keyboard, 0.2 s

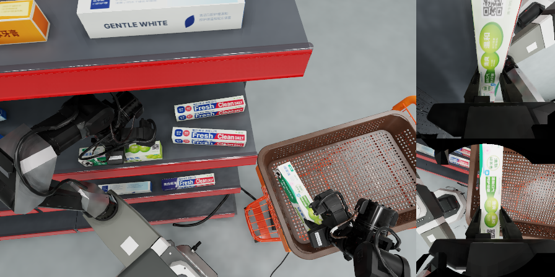R 283 738 85, -20 87 44, 92 2 39, 34. L -238 719 265, 0 100 0, 10 0 -99, 34. Camera 749, 0 92 40, 100 0 0

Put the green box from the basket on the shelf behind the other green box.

R> a16 r5 s5 q2 x11 L> x11
